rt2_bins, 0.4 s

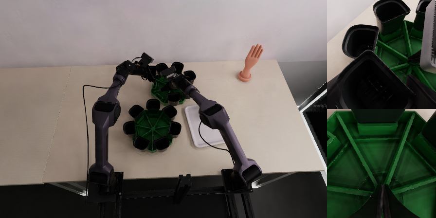R 554 -5 39, 50 17 -85, 45 -89 9, 0. L 574 102 141, 47 -55 -69, -78 -63 -3, 74. Camera -178 41 1010, 50 0 -86, -1 -100 -1

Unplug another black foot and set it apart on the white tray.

0 133 130 161 132 120 129 255 120 132 130 112 151 141 95
